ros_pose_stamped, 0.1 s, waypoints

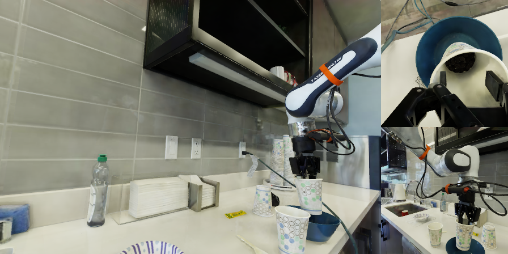R 463 -230 171, -12 -1 -99, 26 96 -4, 51. Camera 235 532 289, 76 -65 8, -65 -75 7
pose: {position: {x: 0.4633, y: -0.2301, z: 0.1710}, orientation: {x: -0.133, y: -0.989, z: 0.015, w: 0.058}}
gripper: {position: 0.0506}

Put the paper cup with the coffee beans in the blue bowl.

pose: {position: {x: 0.4594, y: -0.2292, z: 0.1318}, orientation: {x: -0.112, y: -0.993, z: 0.009, w: 0.036}}
gripper: {position: 0.0505}
